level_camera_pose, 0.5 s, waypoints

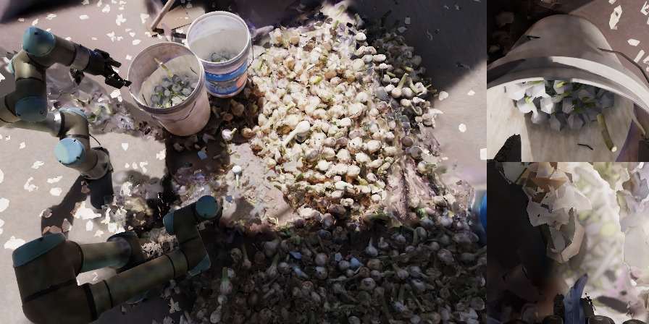R -120 1249 101, 0 100 0, -16 0 99, 14. L -444 926 591, 42 88 23, -49 1 87, 88. Camera 1352, 0 96 26, 100 0 0
R470812275500600500484500599014 L389732398542588523451501587088

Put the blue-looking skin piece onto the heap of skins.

R440817285500600500456500590000
